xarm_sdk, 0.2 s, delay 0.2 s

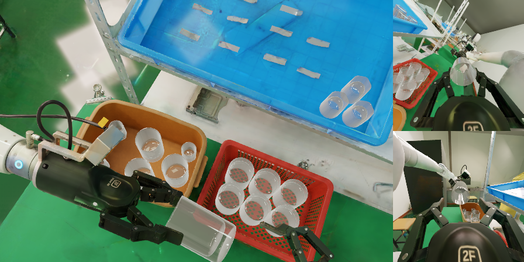R 293 -68 354, 11 99 11, 99 -11 2, 95. L 303 33 362, 0 -100 -2, -77 -1 63, 66. Camera 248 -7 886, 36 13 -92, 35 -94 0
right.set_servo_cartesian([293.4, -68.0, 353.5, 8.8, -83.3, -105.3])
right.set_gripper_position(850)
left.set_servo_cartesian([302.7, 32.8, 361.5, 91.6, -50.7, -1.1])
left.set_gripper_position(589)

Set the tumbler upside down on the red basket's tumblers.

right.set_servo_cartesian([292.6, -68.3, 353.6, 8.7, -82.7, -104.7])
left.set_servo_cartesian([300.0, 29.0, 368.0, 88.4, -50.1, 1.3])
left.set_gripper_position(218)
